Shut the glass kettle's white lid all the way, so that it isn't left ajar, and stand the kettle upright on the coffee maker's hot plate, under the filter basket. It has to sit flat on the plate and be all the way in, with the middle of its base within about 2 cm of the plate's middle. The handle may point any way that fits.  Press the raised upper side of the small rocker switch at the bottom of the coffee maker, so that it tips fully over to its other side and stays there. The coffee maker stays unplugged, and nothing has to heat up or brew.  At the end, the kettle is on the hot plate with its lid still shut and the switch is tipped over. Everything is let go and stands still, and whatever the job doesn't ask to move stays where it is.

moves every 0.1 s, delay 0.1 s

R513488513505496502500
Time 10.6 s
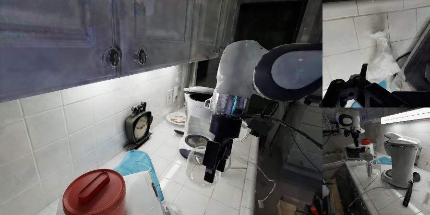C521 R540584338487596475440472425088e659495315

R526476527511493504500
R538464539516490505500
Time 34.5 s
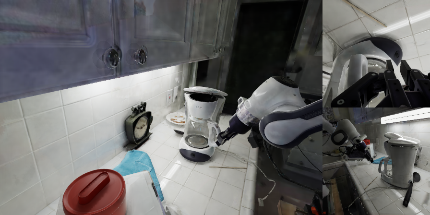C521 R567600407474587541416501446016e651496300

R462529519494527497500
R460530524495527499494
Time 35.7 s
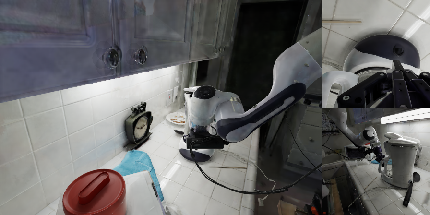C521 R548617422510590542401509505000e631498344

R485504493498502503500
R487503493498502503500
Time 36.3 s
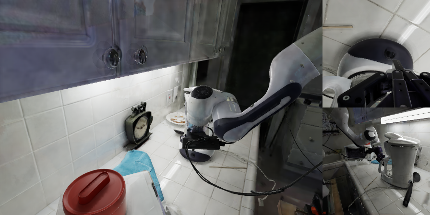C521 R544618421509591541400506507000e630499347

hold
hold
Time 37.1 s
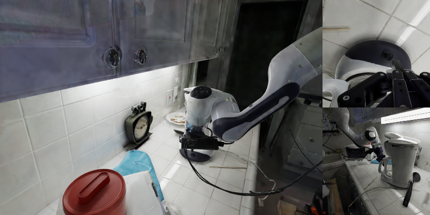C521 R544618421508592539400505508000e630500349

R503514502
R502516502
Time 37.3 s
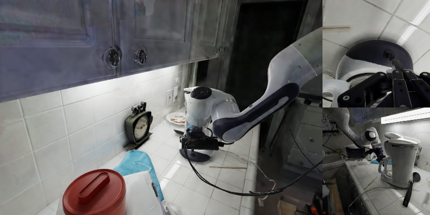C521 R544619422509591539401506509000e630500350

R501515502
R501514503
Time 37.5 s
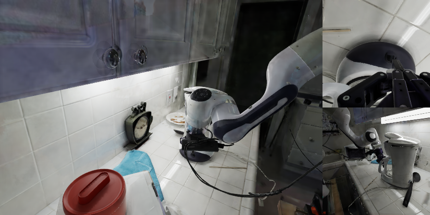C521 R545621422509592539401506509000e630501351

R500513505
R499509504
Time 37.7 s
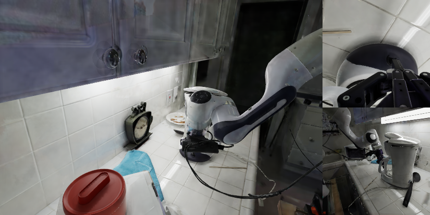C521 R546623422510592539401506509000e630502353

R498508505
R497507505
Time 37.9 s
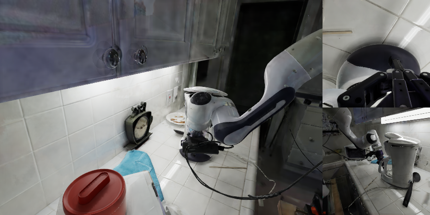C521 R546625423510592539401507509000e630502354

R497507505
R497507505
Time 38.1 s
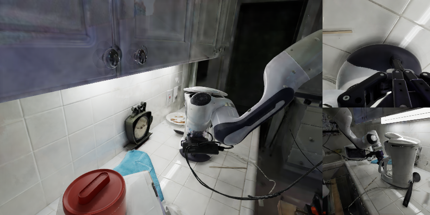C521 R547626424510592539401507510000e630503355

R497507506
R498508506
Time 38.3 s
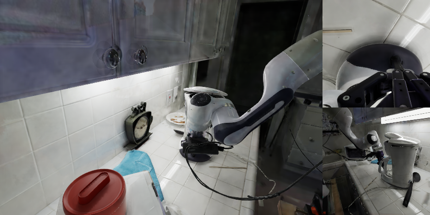C521 R547626425510591539401507510000e630503355

R498510506
R498511506
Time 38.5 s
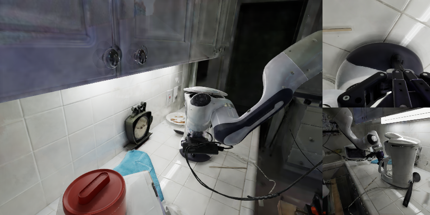C521 R547626425510591540401507510000e630503356

R499513507
R500515508
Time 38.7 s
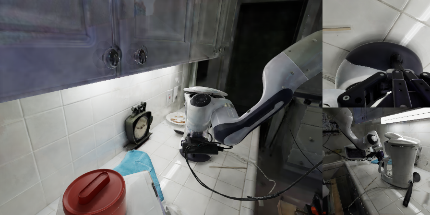C521 R547626425510591540401507509000e630503356

R501517510
R502519511
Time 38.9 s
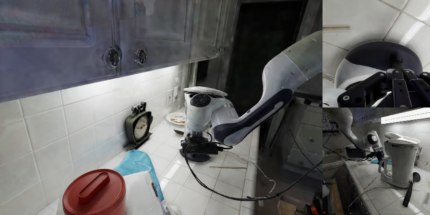C521 R547626426510591541401507509000e630503356

R503521512
R500500500500500500500
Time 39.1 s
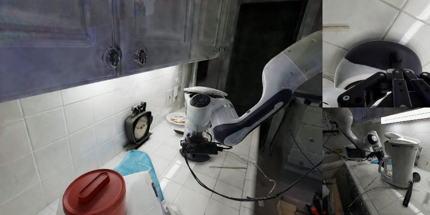C521 R546626426510590541401507509000e630503356

R500500500
hold
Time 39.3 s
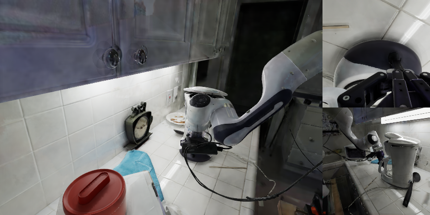C521 R546626426510590542401507509000e630503356

hold
R499497496
R498493493
R495483484500500500514
R492472477501499499514
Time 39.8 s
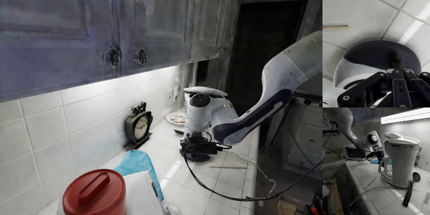C521 R546626426510591541401506510001e630503355

R493465475503498499535
R496461475505498497527
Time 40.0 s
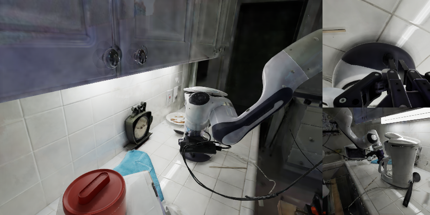C521 R543623423508591540401505510013e629502353

R501462476506498496540
R504465477506498496540
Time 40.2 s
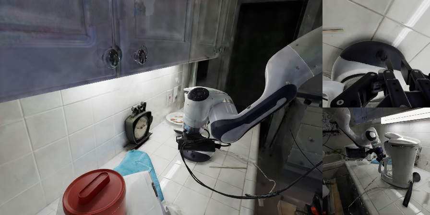C521 R540618420508590542401504509025e629500349

R506467478505498496540
R506468478505499496540
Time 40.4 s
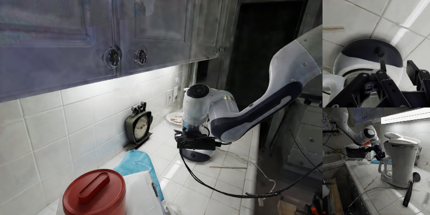C521 R539613417508589544400505509043e628499343

R508476484504499496540
R509485489503499496532
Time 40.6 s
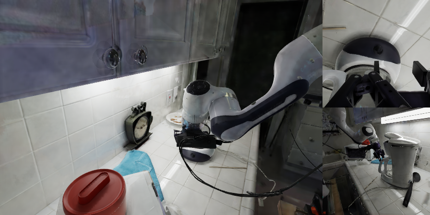C521 R538607414508588546401505509065e628497337

R511494494502499497523
R511499496501499497514
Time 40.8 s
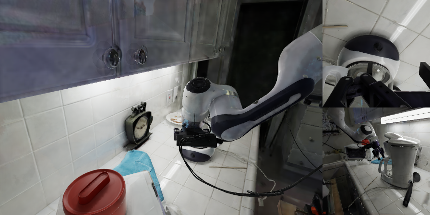C521 R538606413509588547401505509078e628496335

R509501496500499497506
R508500497
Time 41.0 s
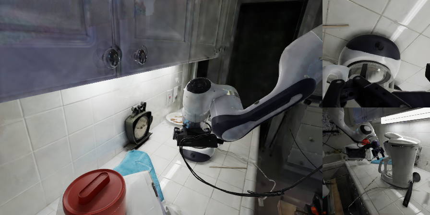C521 R539606413509587548401506509088e628496334

R507499498
R505498499
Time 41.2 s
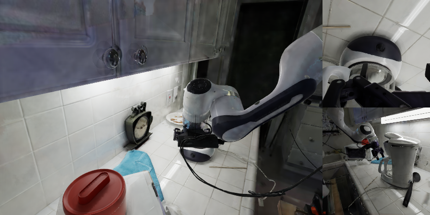C521 R539606413510588547401507508088e628496333

R504498500
R502499500
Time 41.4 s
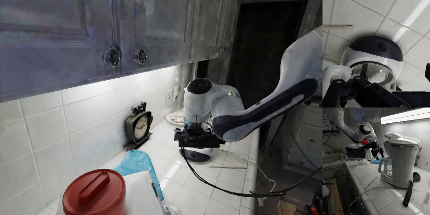C521 R540606412511587547401508508088e628496332

hold
hold
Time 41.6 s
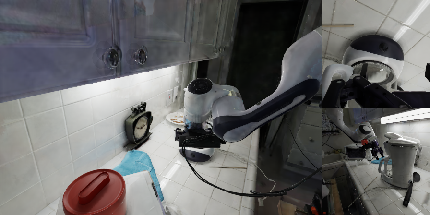C521 R541605412511587548401508508088e628496331

hold
hold
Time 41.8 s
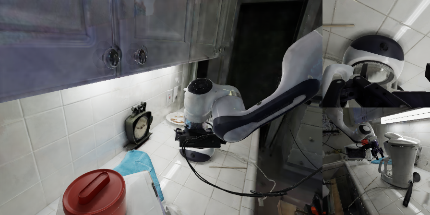C521 R541605412511587548401508508088e628496331

hold
hold
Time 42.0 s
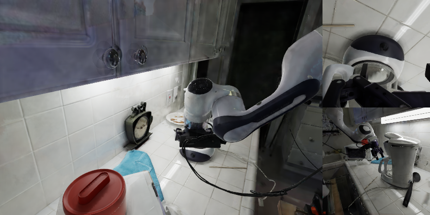C521 R541605412511587548401508508088e628496331

hold
hold
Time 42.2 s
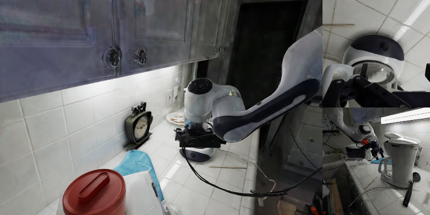C521 R541605412511587548401508508088e628496331

hold
hold
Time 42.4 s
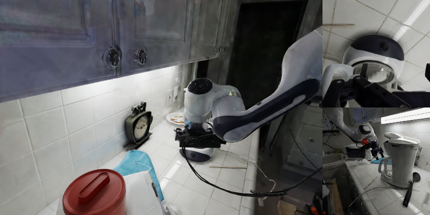C521 R541605412511587548401508508088e628496331

hold
hold
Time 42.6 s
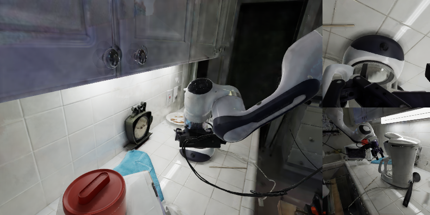C521 R541605412511587548401508508088e628496331

hold
hold
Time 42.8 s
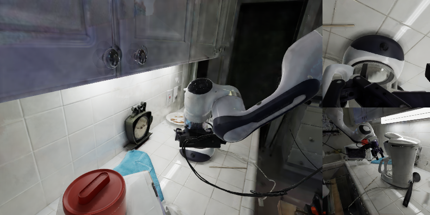C521 R541605412511587548401508508088e628496331

hold
hold
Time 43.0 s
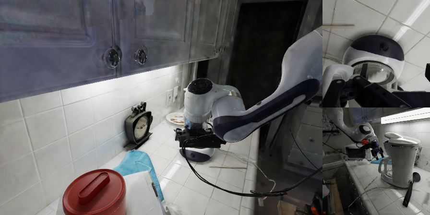C521 R541606412511587548401508508088e628496331

hold
hold
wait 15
done
